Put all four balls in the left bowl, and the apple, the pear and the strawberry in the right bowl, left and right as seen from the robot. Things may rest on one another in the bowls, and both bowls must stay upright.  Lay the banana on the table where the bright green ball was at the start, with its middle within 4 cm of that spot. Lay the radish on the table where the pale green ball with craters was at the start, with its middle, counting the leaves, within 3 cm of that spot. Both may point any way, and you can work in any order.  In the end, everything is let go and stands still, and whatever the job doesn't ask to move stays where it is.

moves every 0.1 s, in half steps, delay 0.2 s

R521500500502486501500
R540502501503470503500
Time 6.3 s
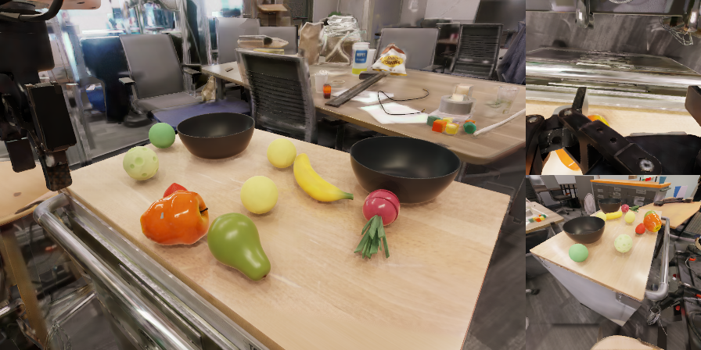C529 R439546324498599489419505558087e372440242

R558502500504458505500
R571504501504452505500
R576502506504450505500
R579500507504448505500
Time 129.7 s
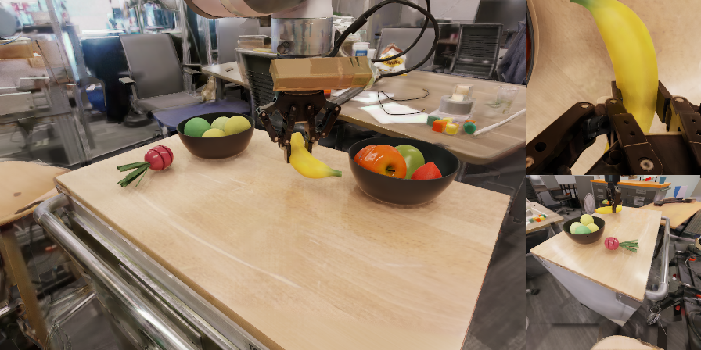C529 R514564376499600502401499484032e429451305

R499482498
R503490497
R508496498
R508502498
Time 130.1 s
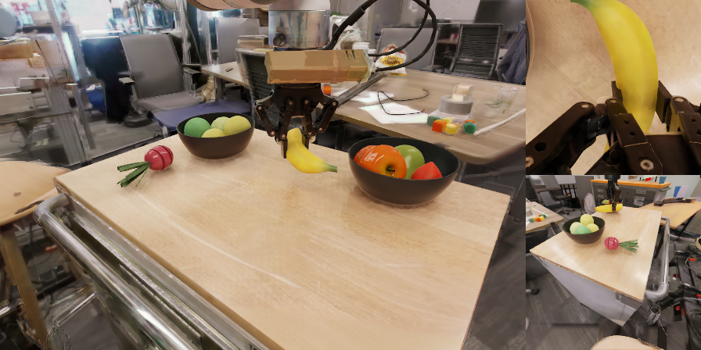C529 R513561376499600501401499486032e428451304

R506504500
R507504502
R505504503
R505504503
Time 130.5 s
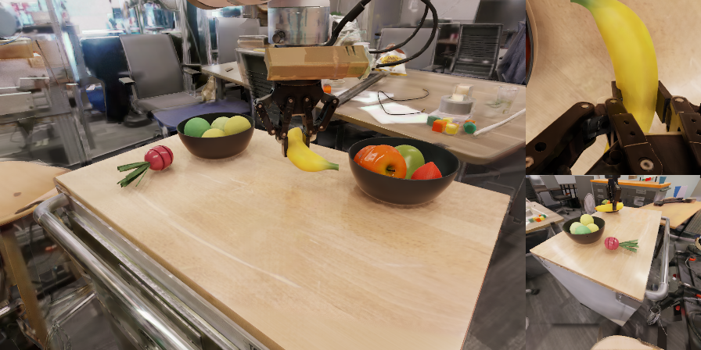C529 R513561375499600500401499486032e428450304

R503504503
R503506503
R503504503
R502504501
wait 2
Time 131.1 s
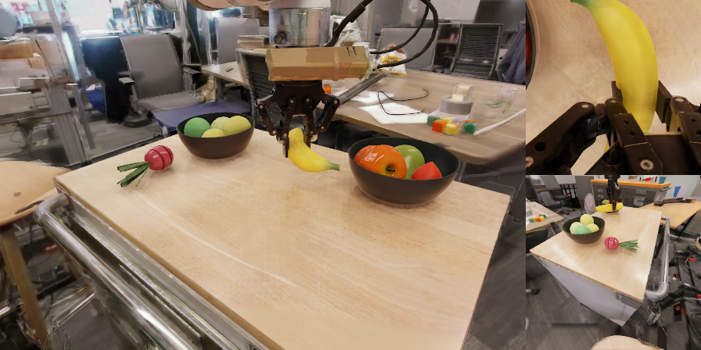C529 R514562376499600500401499486032e429451304

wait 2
R484484509500506500490
R470468519500512500490
R446462531500518500490
R428458539500522500490
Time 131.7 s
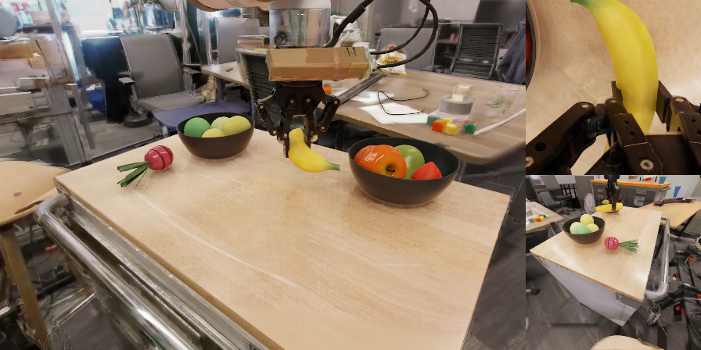C529 R513561377499600500401499488032e428451305

R418460541500524500490
R413464539500526500490
R412468535500526500490
R411470529502528499490
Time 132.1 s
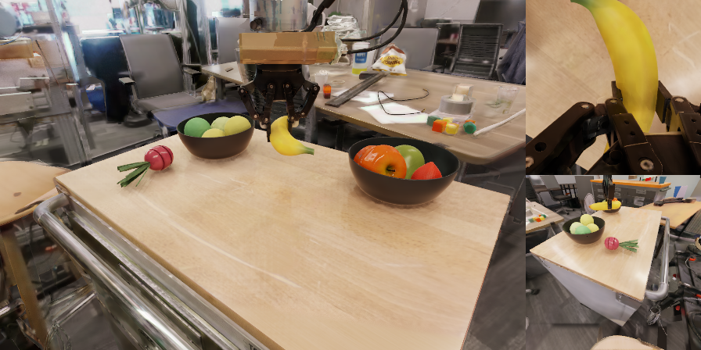C529 R504556385500600499400500500032e424449306

R408470528502528499490
R408470528501526502490
R406468528501526502490
R409468530501526502490
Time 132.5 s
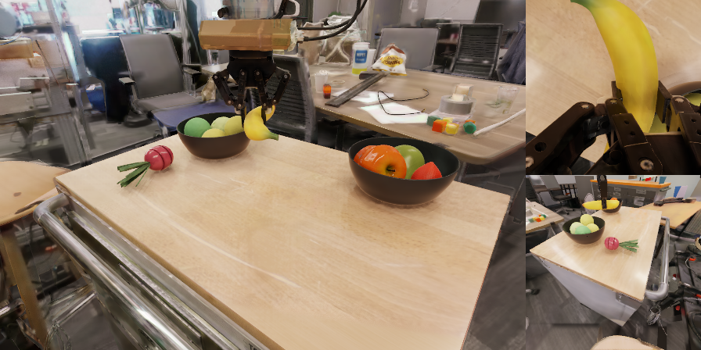C529 R494553392500600500401500512032e420448306

R409470530500526500490
R411470529500526500490
R411472529500526500490
R412472528500526500490
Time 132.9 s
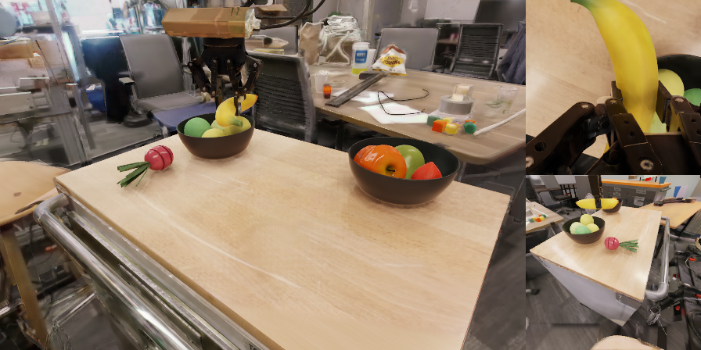C529 R480548400500600500404500527032e416446306

R413470530500526500490
R415470532500526500490
R416468534500526500490
R416466536500526500490
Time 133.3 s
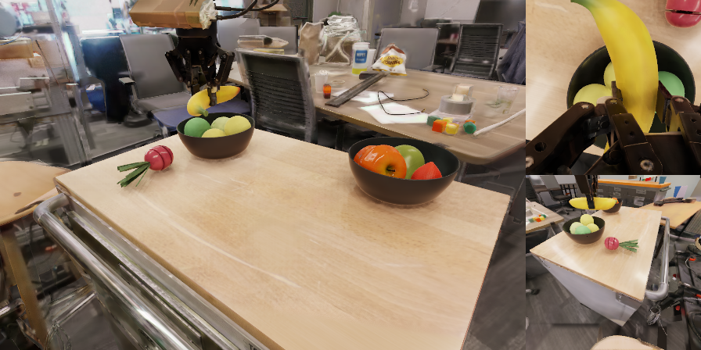C529 R468545407500600500408500540032e412445306

R417468538500526500490
R419470537500526500490
R419476539500526500490
R419480539500528500490
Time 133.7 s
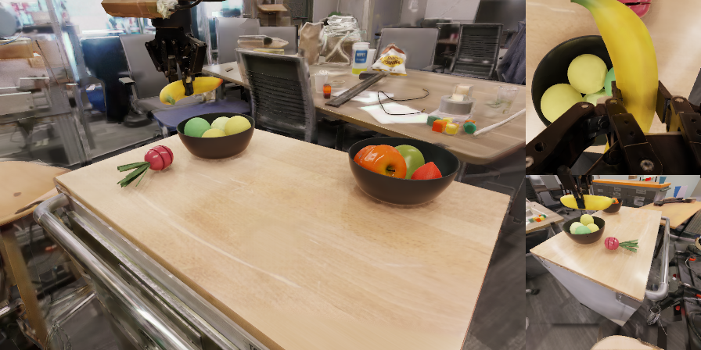C529 R455541414500600500415500552032e409445307

R420496541500526500490
R421510545500526500490
R432538540498526501490
R444560536498526501490
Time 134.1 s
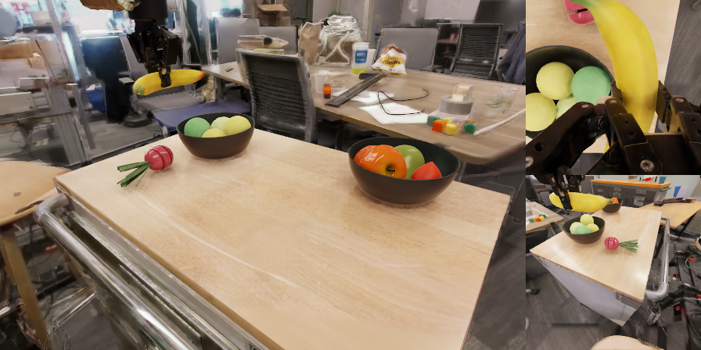C529 R444538419500600501422500562032e406445308

R466580528500520500490
R482592524502512499490
R492596515504506499490
R496598507
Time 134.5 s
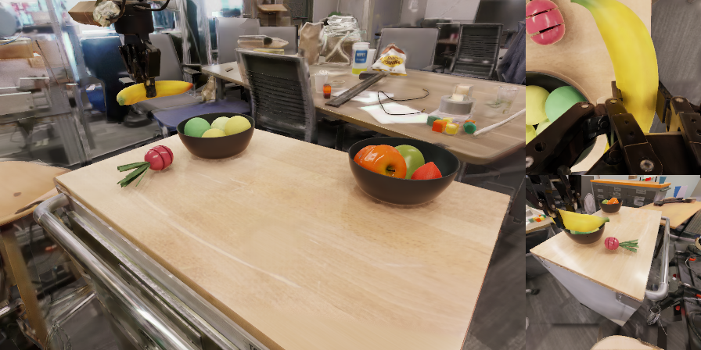C529 R436548424500600499430501571032e405448313

R494570502
R494560500
R493552498
R493550498
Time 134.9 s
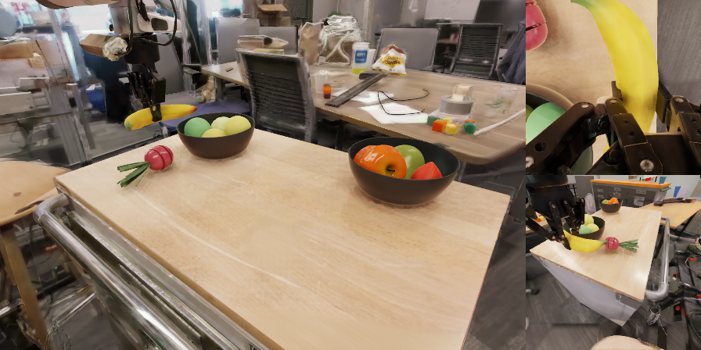C529 R436561425500600499431501572032e406451318

R493542496
R493538496
R491532498
R491528498
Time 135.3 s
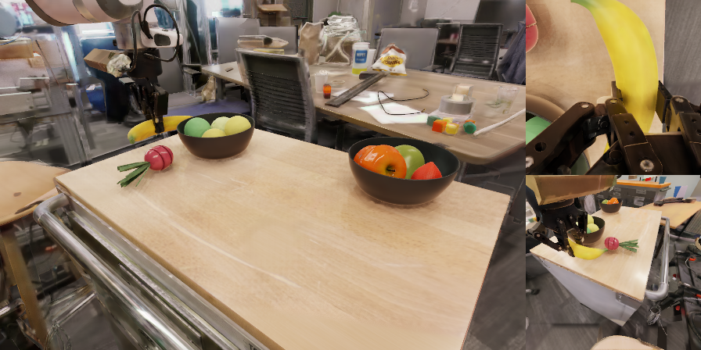C529 R436567425500600499431501572032e406453320

R491526498
R491524498
R491524496
R491524496
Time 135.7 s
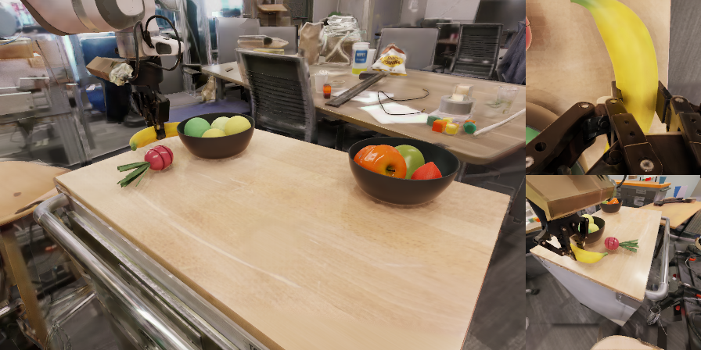C529 R436570425501600499431501572032e407454321

R491520496
R491514496502500501516
R491510496502500501516
R491506498502500501516
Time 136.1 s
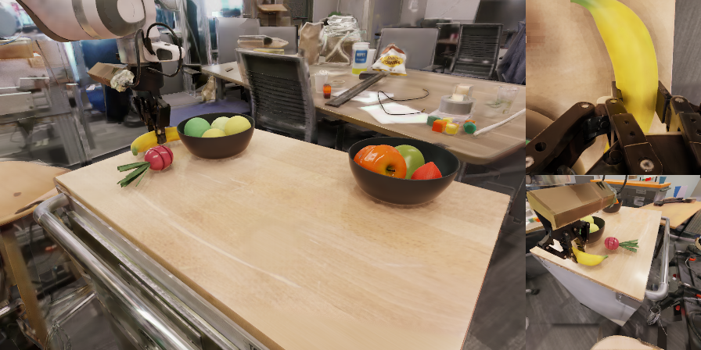C529 R436573425501600499431501572032e407455322

R493504498504500501509
R493504498
R493504498
R496502495
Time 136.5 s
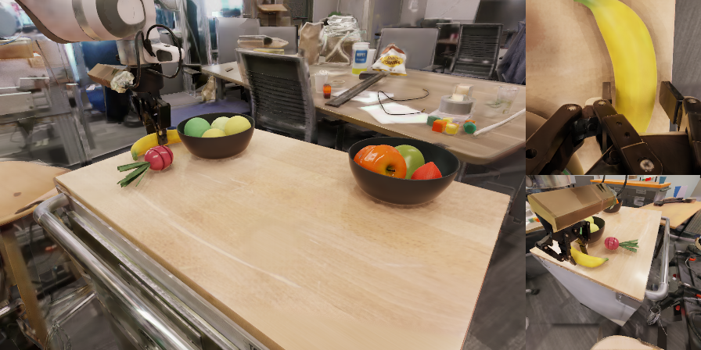C529 R436573425501600499431501572048e407455322

R498498494
R502496493
R501494496
R501494496
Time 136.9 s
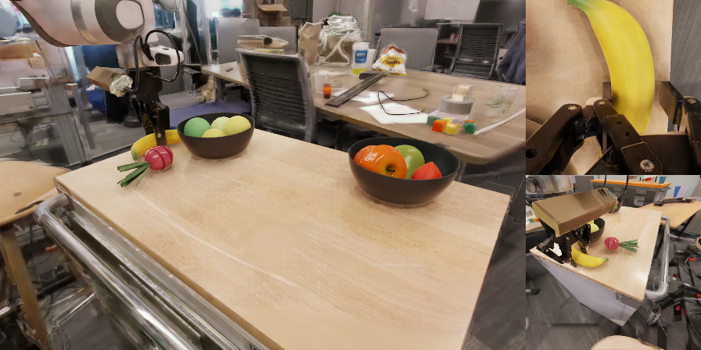C529 R435574425500600500431500572047e407455322

R499494496
R499496498
hold
hold
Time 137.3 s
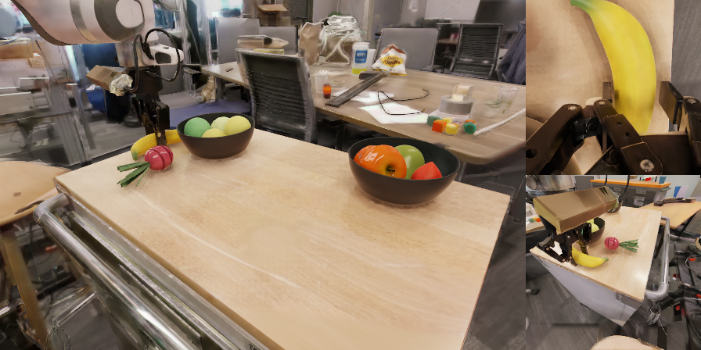C529 R435573425500600501431500572047e407454321

R500476500
R500452500
R500426500
R499408496
R499400496
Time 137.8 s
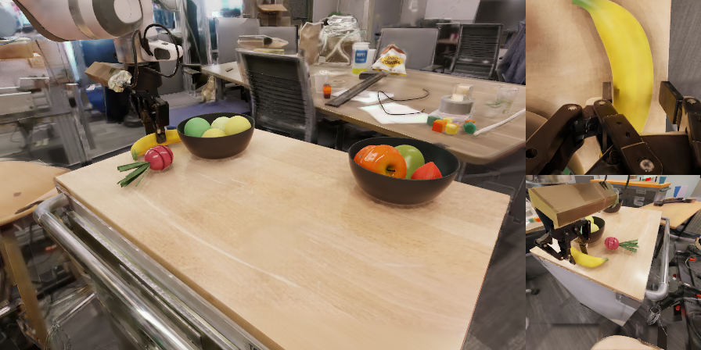C529 R436569425501600502431499572047e407453319

R498398499
R498402501496502501540
R499406502496502501540
R499436502496502501538
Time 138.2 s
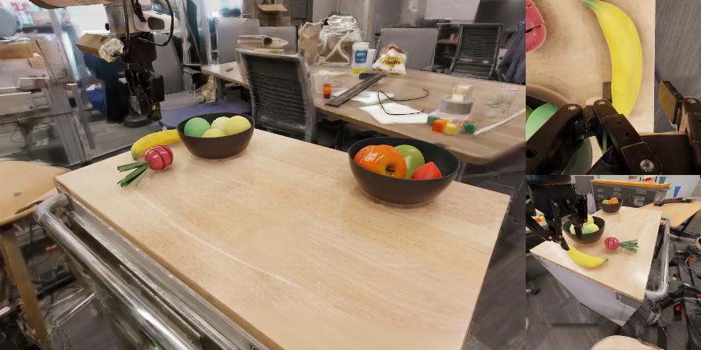C529 R435554424501600502431499572050e406448314

R499464504496500501528
R499488504494500502518
R499500504494500502508
R500502506
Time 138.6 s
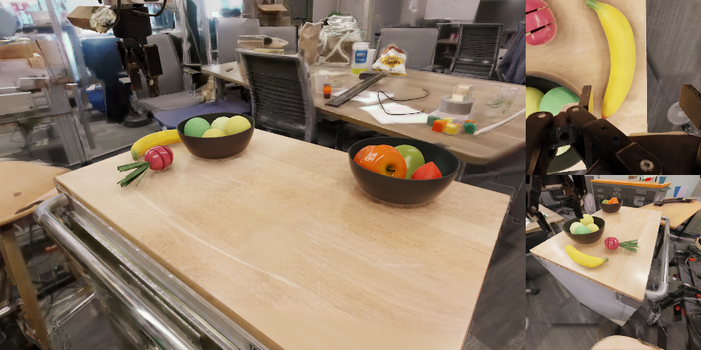C529 R435546424501600502431499572088e405446311

R500502508
R501502510
R501504512
R503504510
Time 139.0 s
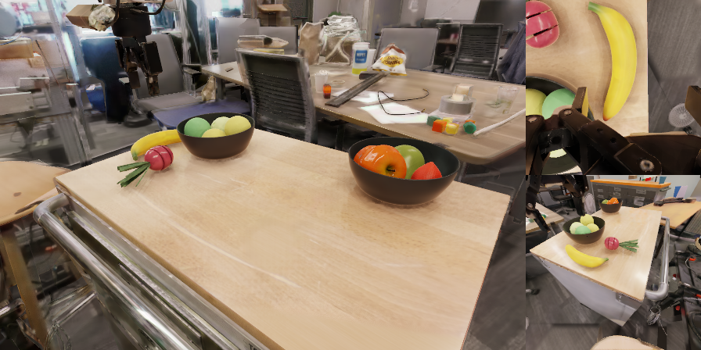C529 R435545423500600501431500572087e405447312

R502504506
hold
hold
hold
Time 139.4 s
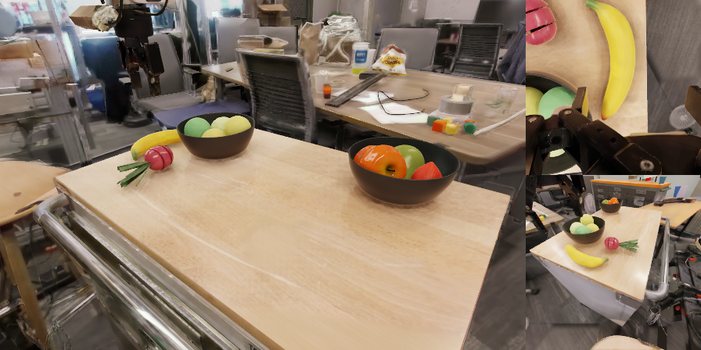C529 R436546425500600500431500572087e405448313

R499496498
R499498496
R499498496
R499498496
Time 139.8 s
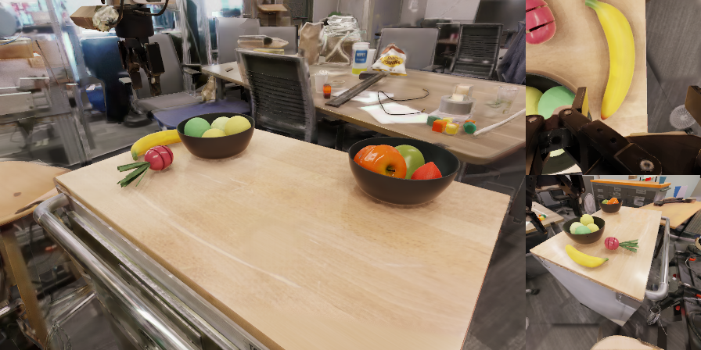C529 R436546425500600500431500572087e405448313

R499498496
R499498496
R499498496
R499498496
